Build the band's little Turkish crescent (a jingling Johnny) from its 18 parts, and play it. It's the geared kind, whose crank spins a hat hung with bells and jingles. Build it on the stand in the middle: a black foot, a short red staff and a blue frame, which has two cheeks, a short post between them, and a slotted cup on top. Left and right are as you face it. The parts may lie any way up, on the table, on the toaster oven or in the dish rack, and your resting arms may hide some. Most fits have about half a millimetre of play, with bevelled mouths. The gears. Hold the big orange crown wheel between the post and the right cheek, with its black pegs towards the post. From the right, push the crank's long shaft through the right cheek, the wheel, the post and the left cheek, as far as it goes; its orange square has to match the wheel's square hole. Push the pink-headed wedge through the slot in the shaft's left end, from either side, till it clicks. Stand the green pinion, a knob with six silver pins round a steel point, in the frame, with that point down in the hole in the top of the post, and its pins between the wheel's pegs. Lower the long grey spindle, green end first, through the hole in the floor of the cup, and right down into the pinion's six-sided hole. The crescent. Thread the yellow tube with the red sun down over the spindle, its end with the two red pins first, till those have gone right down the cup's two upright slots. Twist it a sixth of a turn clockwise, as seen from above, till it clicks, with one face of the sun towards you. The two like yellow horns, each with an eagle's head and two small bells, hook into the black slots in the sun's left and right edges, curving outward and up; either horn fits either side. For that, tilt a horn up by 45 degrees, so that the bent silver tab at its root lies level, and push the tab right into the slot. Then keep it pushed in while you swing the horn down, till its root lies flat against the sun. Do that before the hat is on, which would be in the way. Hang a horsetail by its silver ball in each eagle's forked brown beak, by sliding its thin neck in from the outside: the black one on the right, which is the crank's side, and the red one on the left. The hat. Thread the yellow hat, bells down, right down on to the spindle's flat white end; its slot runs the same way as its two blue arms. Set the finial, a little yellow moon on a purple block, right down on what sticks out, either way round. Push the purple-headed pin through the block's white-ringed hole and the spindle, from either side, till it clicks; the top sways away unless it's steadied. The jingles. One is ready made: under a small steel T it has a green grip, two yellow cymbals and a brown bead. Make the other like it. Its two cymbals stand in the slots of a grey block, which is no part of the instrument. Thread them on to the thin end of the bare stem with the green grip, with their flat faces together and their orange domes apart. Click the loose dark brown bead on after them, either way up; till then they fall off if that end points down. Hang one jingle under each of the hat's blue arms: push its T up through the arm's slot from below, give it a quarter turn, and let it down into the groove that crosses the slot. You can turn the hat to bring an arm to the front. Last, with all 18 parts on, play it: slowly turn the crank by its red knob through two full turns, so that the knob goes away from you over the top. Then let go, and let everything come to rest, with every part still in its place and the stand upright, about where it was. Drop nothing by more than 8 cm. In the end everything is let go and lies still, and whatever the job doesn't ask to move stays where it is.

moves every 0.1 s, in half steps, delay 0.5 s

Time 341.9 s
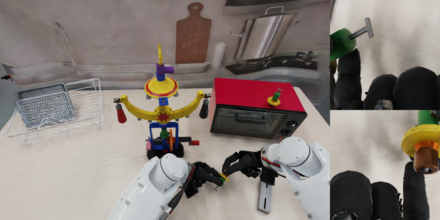C547 R552656320406526476488413452031e593610231 L546661314591510460513585551013e455615241

R479466504509500512500 L483480502529516515490
R478468503507498511500 L482480504529516515490
R478466503507500511500 L483480502528518517490
R477466500509500512500 L483480505528518517490
R477466500509500512500 L485478503529518515490
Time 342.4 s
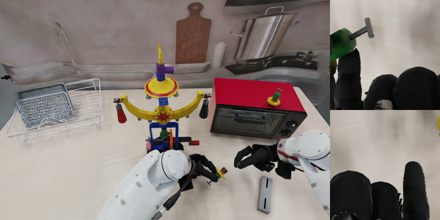C547 R562650323405524478490414450031e596608233 L542656316582533454510572569013e448615244

R478466503507500511500 L483480502529516515490
R478466503507500511505 L483480502526516515490
R478466503509500512505 L483480502526518515490
R478466503509500512500 L483478505528518517490
R478466503509500512500 L482480504528516517490
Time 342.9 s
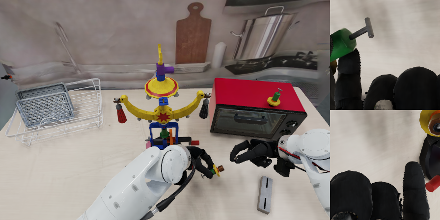C547 R556641324404516479499417444031e594609231 L537651318569556454512554584013e441613248

R478466503507500511500 L482478504528516517490
R479466501507500511500 L482480504528518517490
R479464501509500512500 L483478505528518517490
R479464501509500512500 L483478505528518517490
R479464501509500512500 L483478505526518515490
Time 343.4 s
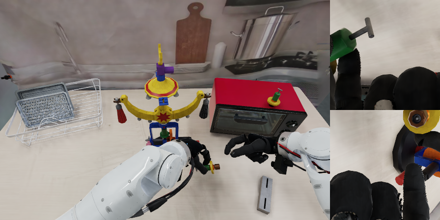C547 R551632325402507480507422437035e591611230 L532644320552577463519532593013e433610253

R479464501509500512500 L483480505525516517490
R479464501507500511505e495502496 L482478506526516518490
R477464500507500511505e495502496 L483478505526518518490
R478466498507500511500 L482478506525518517490
R477466497509500512500 L482478506525518517490
